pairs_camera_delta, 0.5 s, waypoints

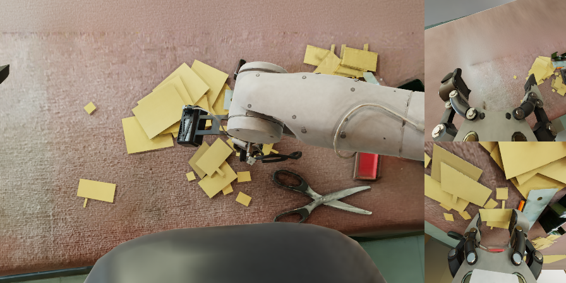R 67 -4 938, 0 21 98, 17 -96 20, 62. L -350 -120 706, 19 -68 71, 97 24 -3, 121. Camera 928, 0 -21 -98

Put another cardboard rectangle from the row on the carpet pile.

R: position x=-8 y=-5 z=-35 rotation rx=+0.0 ry=+0.0 rz=-0.1 grip=-5
